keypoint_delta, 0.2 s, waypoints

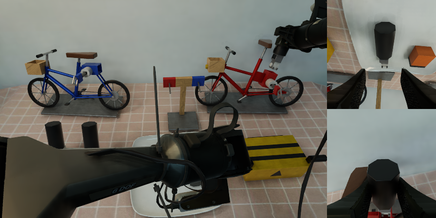R 362 321 587, -6 61 79, 96 24 -12, 36. L 70 436 264, -1 87 50, -99 6 -13, 51. Camera 541, -2 72 70, 100 2 0

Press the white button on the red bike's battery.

R503495500536507496467489504 L500500500496500499505500500
